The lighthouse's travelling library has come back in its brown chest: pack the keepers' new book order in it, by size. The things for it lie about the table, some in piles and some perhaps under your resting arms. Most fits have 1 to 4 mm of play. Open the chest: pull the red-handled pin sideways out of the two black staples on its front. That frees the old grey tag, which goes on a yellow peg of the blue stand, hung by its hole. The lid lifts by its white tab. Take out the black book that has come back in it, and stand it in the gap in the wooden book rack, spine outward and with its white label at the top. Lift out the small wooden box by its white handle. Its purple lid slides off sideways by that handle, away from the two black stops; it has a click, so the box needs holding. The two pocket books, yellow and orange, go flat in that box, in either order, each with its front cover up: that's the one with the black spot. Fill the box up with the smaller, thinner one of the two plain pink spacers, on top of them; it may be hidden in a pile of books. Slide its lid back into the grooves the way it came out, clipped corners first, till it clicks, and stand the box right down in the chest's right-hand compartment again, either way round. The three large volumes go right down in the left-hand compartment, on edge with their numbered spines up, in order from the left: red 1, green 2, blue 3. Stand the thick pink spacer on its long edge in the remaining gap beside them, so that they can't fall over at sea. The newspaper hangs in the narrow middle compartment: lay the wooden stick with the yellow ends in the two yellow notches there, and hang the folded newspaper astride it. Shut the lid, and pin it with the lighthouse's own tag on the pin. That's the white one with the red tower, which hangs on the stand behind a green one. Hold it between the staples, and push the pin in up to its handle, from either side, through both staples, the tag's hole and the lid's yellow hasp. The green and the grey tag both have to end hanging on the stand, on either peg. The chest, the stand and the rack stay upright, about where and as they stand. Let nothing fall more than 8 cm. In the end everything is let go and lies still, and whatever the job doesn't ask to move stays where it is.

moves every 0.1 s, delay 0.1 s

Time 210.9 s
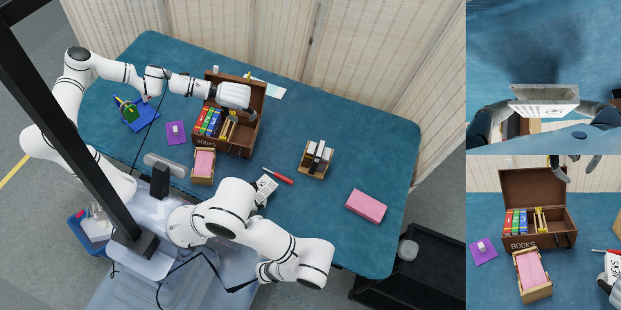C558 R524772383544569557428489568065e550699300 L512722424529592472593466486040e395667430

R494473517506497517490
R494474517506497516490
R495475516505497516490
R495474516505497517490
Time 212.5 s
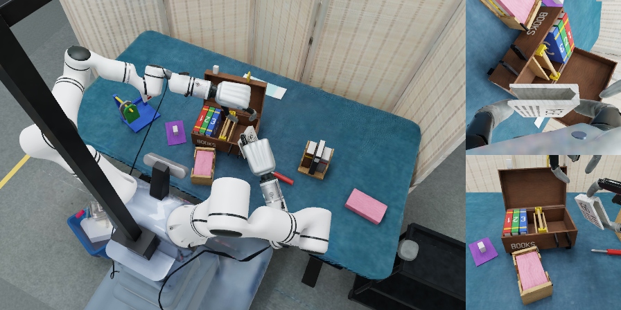C558 R516735407470557576465419547065e552700319 L512722425529592473593466486040e396667430

R498492505502499506490
R498491505502499505490
R499492505501500504490
R499493505501500505490
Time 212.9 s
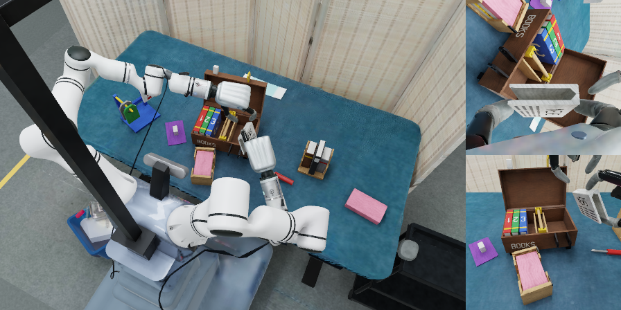C558 R516732409466554577470416545065e551701320 L512722425529592473593466486040e396667430

R498493504501499505490
R498493504502499505490
R499495503501500503490
R500498502
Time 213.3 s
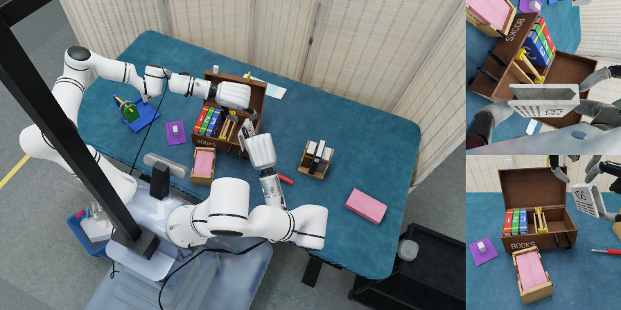C558 R515730411462550578475414544065e551702321 L512722425529592473593466486040e396667430

hold
hold
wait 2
L502507498
L504512497500501499500
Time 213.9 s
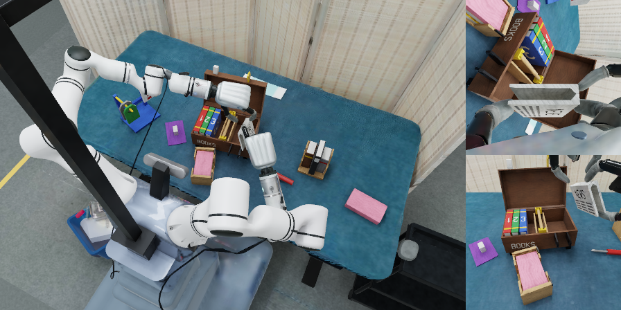C558 R515730411462550578475414544065e551702321 L512723425529592473593466486040e396668429

L504513496
L502507498
L501506497
L502507497
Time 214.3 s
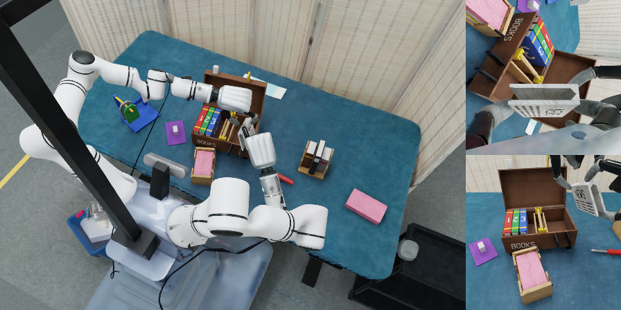C558 R515730411462550578475414544065e551702321 L513727424529592473593466485040e397671429

L503508497
L502507498
L502506498
L502506498
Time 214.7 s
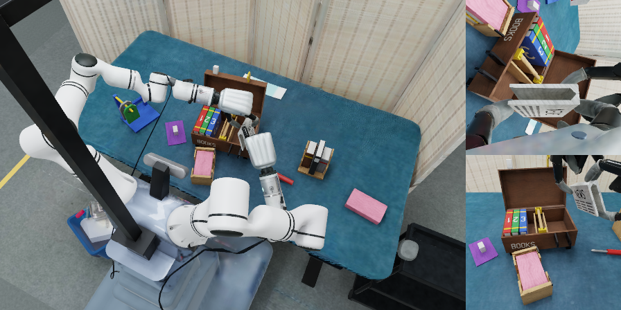C558 R515730411462550578475414544065e551702321 L514729423529592472593466485040e398673429

L501504498499501500460
L500502498499501500460
L501501499500501500486
L500500498500501500488
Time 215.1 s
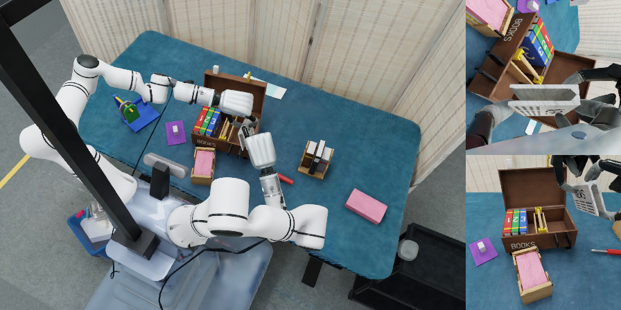C558 R515730411462550578475414544065e551702321 L515730423529591471593466485019e399674429

L500500498501500500488
L500501498501500500488
hold
hold
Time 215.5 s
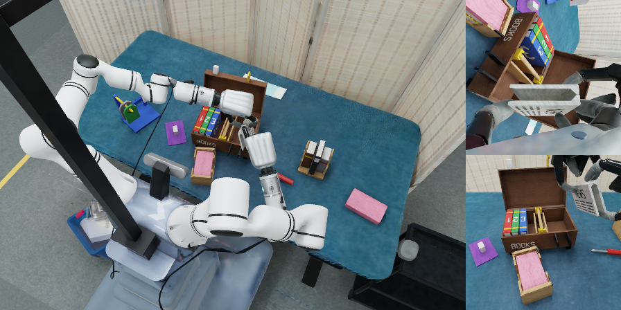C558 R515730411462550578475414544065e551702321 L515730423529592472593466485019e399674429

hold
hold
R500500500500500500532
R500500500500500500532
R500500500500500500525
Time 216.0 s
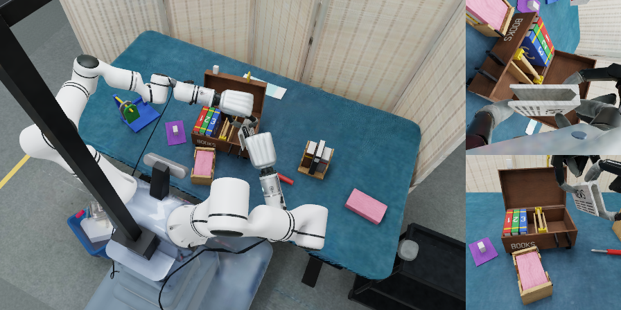C558 R515730411462550578475414544080e551702321 L515731422529592472593466484019e399674429

R500500499500500500506
L500499502
L500499502
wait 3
R504494491
R509488482
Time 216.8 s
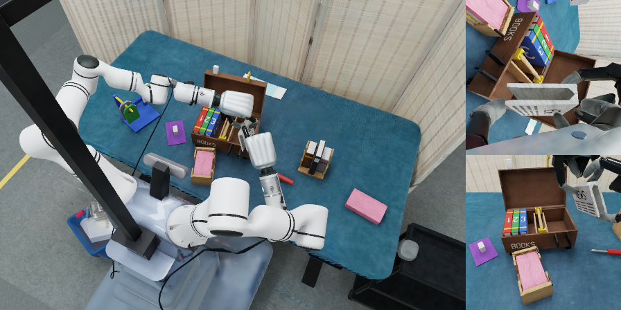C558 R516729410462550578475414544083e552700319 L515731423529592472593466484019e399674429

R516487477499501500500
R519488476498502500500
R526494481495506500500 L494505511503501503490
R532500486492509500500 L489511521507502506490
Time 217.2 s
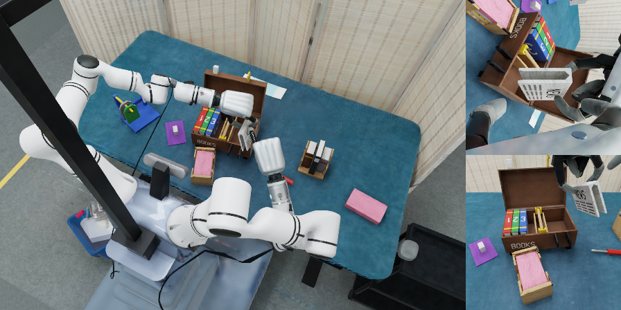C558 R523724400465552578477415547083e556693313 L514731424528592472593467484019e399673429

R532503490491510500500 L488512525510502506490
R531508491490510500500 L488512522509502506490
R531513491490510500500 L487513524509502507490
R529514492491509499500 L488512523509502506490
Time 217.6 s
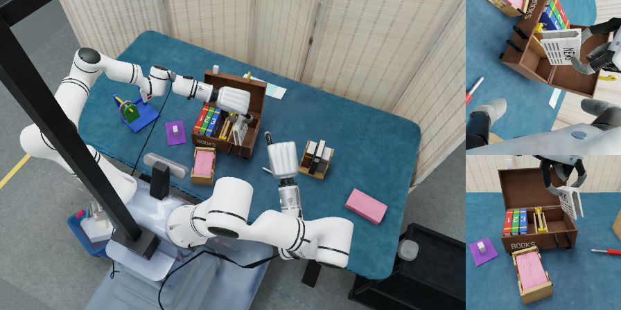C558 R536727396476563574484422561083e559686306 L509736435518597485595479478019e402667429

R529515493491509499500 L489512522509502506490
R531517493490509500500 L488513523509503507490
R528517493490509500500 L488512523509502506490
R528517493490509500500 L488512523509502506490
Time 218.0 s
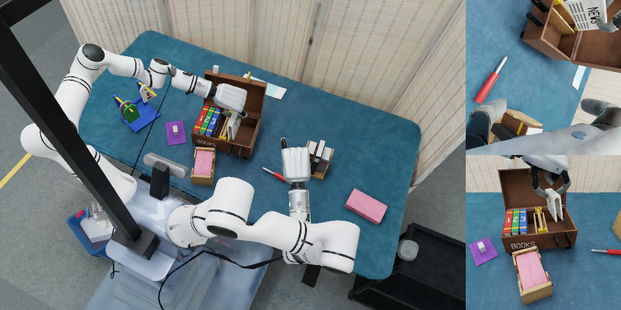C558 R548733394485572568492431572083e560681302 L504741444510599497596490474019e405664429

R529519493490509500500 L487513523509502507490
R529519494491509499500 L488512523509502507490
R528519495491509499500 L494508512505502504490
R529519494490510500500 L499503502
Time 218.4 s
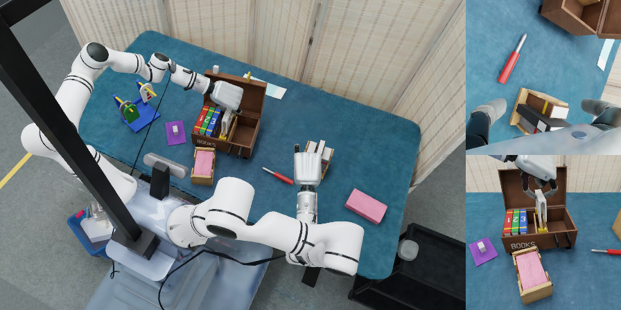C558 R559740391494580559501441581083e560678301 L500745453502600508596500472019e407663429

R528518494491509500500 L501502496
R528519494491509499500 L500501497
R530520494490510499500 L500501497
R528518495491509500500 L500501497
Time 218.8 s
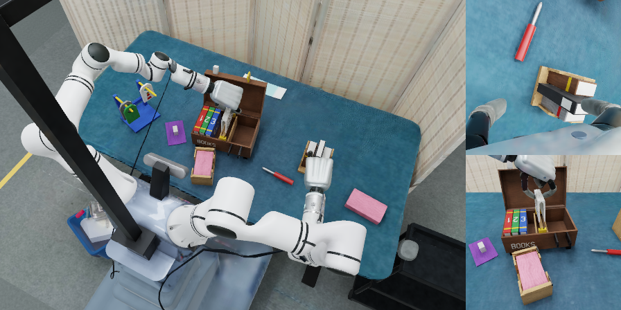C558 R571748388502588548512452587083e561676301 L500745453502600507596500471019e407663429

R527518497491508500500
R529519496491509499500
R527518496491509499500
R527518496491509500500
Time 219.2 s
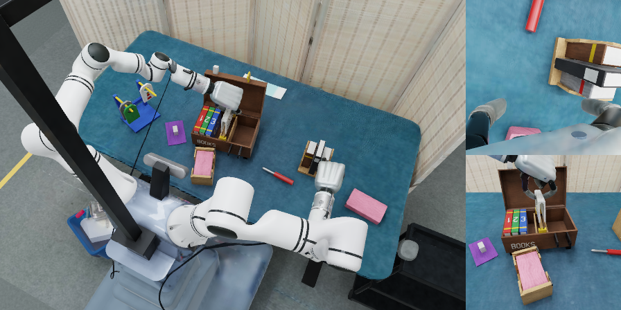C558 R583756385509593535523464590083e561675303 L500745452502600507596500471019e407663429

R528519496491509500500
R528517495491509500500
R527517496491509500500
R528518496491509500500
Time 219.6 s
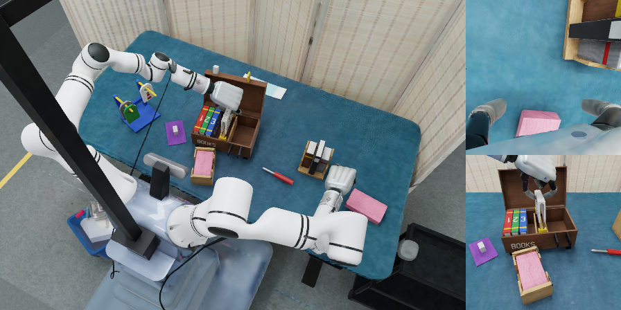C558 R594763383513597521534476591083e562675307 L500745452502600507596500471019e407663429

R526517497492508500500
R526517496491509500500
R527516496491509500500
R523513497493508501500
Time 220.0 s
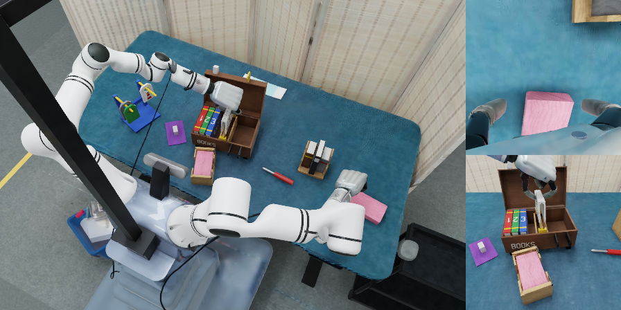C558 R606770380515599506546487588083e563676312 L500745452502600507596500471019e407663429

R514508499495505501500
R511506500496504501500
R512506499496504500500
R512506498496504500500
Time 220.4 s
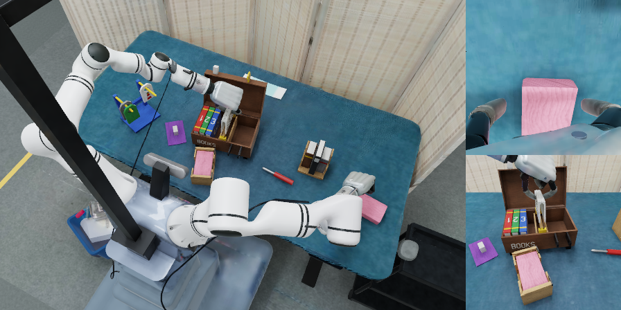C558 R612772379515599498552493585083e563676317 L500745452502600507596500471019e407663429

R509505499496503501500
R507504499497502501500
R506503499498502500500
R506503499498502500500
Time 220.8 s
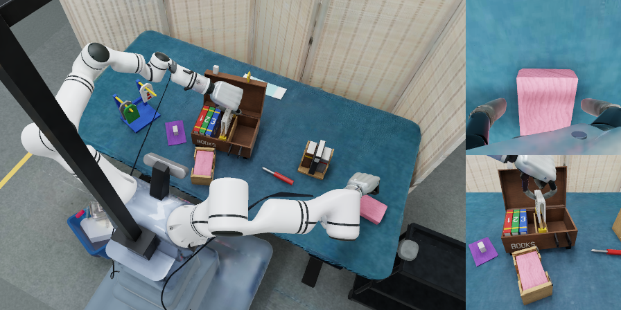C558 R616774378515599493555497584083e563676320 L500745452502600507596500471019e407663429

R505504500498502501500
R506504500497502501500
R503503500
hold
